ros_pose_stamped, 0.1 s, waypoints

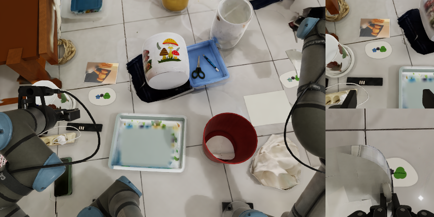R 723 -658 192, -1 1 -100, 16 -99 -1, 10. L 373 369 432, 47 0 -89, -1 -100 0, 88. Camera 147 4 1117, 33 4 -94, 2 -100 -4
right_pose: {position: {x: 0.7230, y: -0.6578, z: 0.1924}, orientation: {x: -0.997, y: -0.082, z: 0.003, w: 0.003}}
right_gripper: {position: 0.0097}
left_pose: {position: {x: 0.3732, y: 0.3687, z: 0.4317}, orientation: {x: -0.971, y: 0.003, z: -0.240, w: 0.001}}
left_gripper: {position: 0.0875}

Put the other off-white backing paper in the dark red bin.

right_pose: {position: {x: 0.7230, y: -0.6493, z: 0.2235}, orientation: {x: -0.997, y: -0.082, z: 0.000, w: 0.003}}
right_gripper: {position: 0.0000}
left_gripper: {position: 0.0876}
